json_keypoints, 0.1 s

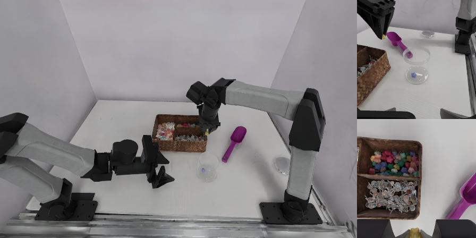R 271 -119 147, 45 -4 -89, 1 -100 5, 15. L 112 38 99, 28 -90 -33, -96 -29 -1, 73. Camera -250 2 678, 75 0 -66, 1 -100 1
{"right": {"points": [216.5, -114.6, 253.8, 270.9, -101.3, 146.2, 271.4, -136.5, 147.8]}, "left": {"points": [78.4, 146.3, 138.3, 67.2, 24.3, 98.4, 156.5, 51.7, 99.1]}}

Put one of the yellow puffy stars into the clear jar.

{"right": {"points": [178.5, -122.4, 257.5, 223.8, -105.8, 146.4, 225.6, -138.2, 147.1]}, "left": {"points": [78.5, 146.2, 138.2, 67.4, 24.3, 98.4, 156.5, 51.7, 99.1]}}
